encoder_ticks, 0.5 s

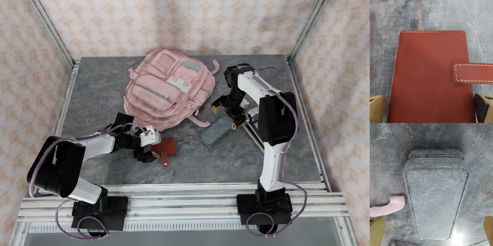R joints 13 118 91 -71 -13 61, 337 -184 68, -18 20 -96, -75 -66 1, 89. L joints -17 85 30 -8 37 51, 231 107 38, 14 -69 -72, -98 -19 0, 78. Camera -176 -11 957, 49 0 -87, -2 -100 -1
2196,3386,3085,1242,1896,2744,89,1859,3014,2390,1962,2465,2628,78

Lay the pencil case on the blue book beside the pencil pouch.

2260,3320,3006,1321,2015,2839,90,1861,3008,2401,1939,2468,2630,95
